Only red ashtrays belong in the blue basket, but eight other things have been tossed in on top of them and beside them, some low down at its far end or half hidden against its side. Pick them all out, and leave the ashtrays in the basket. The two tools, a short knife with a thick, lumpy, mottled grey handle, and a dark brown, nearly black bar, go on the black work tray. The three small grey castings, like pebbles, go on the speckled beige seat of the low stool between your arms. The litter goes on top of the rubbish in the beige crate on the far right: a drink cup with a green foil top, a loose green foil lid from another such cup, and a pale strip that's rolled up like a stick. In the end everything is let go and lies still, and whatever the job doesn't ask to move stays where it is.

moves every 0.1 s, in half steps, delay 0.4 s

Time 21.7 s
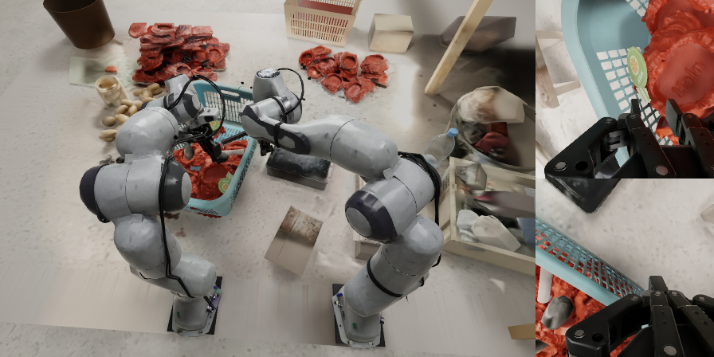C558 R496713412494600494535497406000e567628319 L449727413530589466433545558032e431624323

L495496464475420531500
L495496466475418531500
L495498468475418531488
L495500470475418529488
L495502470475418529488
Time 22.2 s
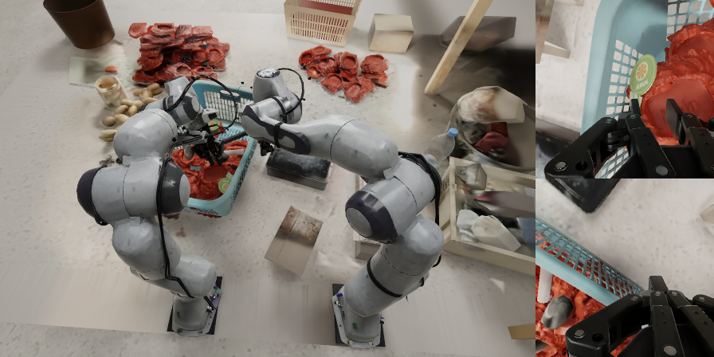C558 R496713412494600494535497406000e567628318 L448727410530589465406534508032e431624322

L493502471475418531500
L493502471475418529500
L493502473477418528500
L495502472476416524500
L497502474476416522500
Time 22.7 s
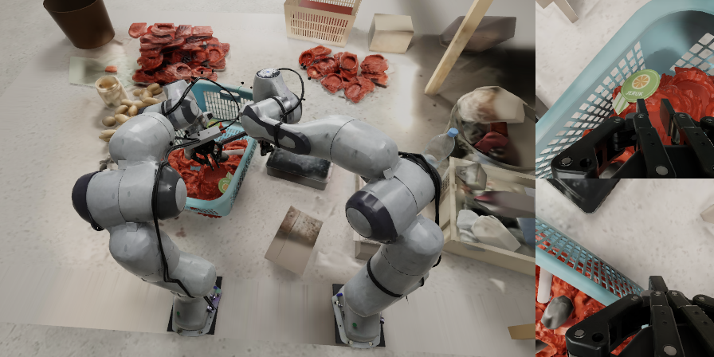C558 R496713412494600494535497406000e567628318 L448728406530589465412511453019e430623319

L499502474476414520500
L502502476475412516500
L506502477475410512500
L510502477477410508500
L512502479474410504500
